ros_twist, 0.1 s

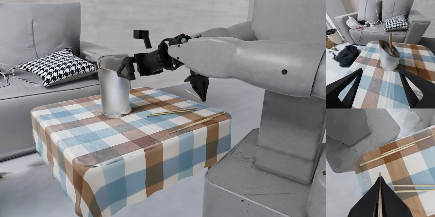R 323 -2 59, -45 24 -86, 55 83 -5, 3. L 450 259 188, 93 3 -37, 2 -100 -3, 89. Camera -115 792 329, 59 -74 -33, -78 -63 0

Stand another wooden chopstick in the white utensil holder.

right_twist: {linear: {x: 0.037, y: 0.036, z: 0.054}, angular: {x: 0.20, y: 0.12, z: -0.11}}
right_gripper: {position: 0.000}
left_twist: {linear: {x: 0.000, y: 0.000, z: 0.000}, angular: {x: 0.00, y: 0.00, z: 0.00}}
left_gripper: {position: 0.089}
